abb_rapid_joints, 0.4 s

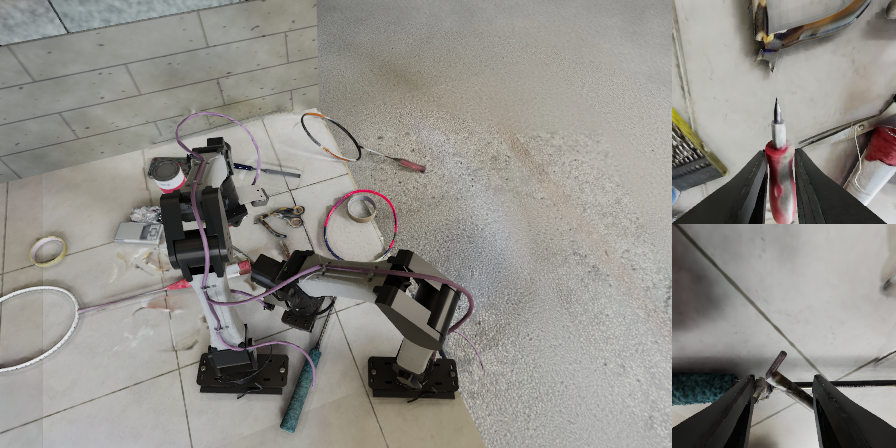R joints 65 95 58 -55 0 -7, 115 53 61, -1 -2 -100, 95 -32 0, 39. L joints 10 115 86 -62 0 69, 367 257 71, 0 0 -100, -86 -51 0, 18. Camera -176 -6 970, 51 0 -86, 2 -100 2
T_ROB_R: MoveAbsJ [65.1,94.5,58.2,-54.9,0.1,-6.5], vmax, fine, tool0;
T_ROB_R: g_MoveTo 39.0;
T_ROB_L: MoveAbsJ [10.1,114.9,86.3,-61.8,-0.3,69.4], vmax, fine, tool0;
T_ROB_L: g_MoveTo 17.9;

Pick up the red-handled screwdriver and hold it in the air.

T_ROB_R: MoveAbsJ [52.9,93.4,65.9,-63.0,0.1,-18.9], vmax, fine, tool0;
T_ROB_R: g_MoveTo 0.0;
T_ROB_L: MoveAbsJ [10.2,112.5,89.7,-67.8,-0.1,69.6], vmax, fine, tool0;
T_ROB_L: g_MoveTo 0.0;
